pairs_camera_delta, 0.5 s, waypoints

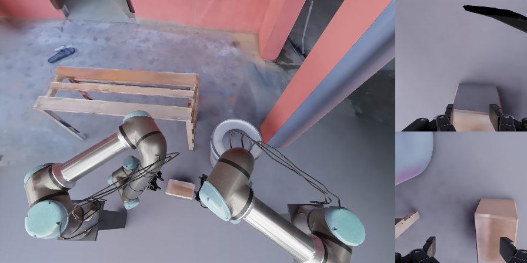R 3 325 1122, -33 -2 95, -31 95 -9, 88. L -241 343 1193, 39 58 72, 20 -81 55, 54. Camera 1339, 0 -44 -90

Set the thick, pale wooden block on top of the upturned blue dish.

R: position x=+5 y=+65 z=+44 rotation rx=+2.1 ry=-2.5 rz=-7.4 grip=+1 | L: position x=+0 y=+0 z=+0 grip=+1
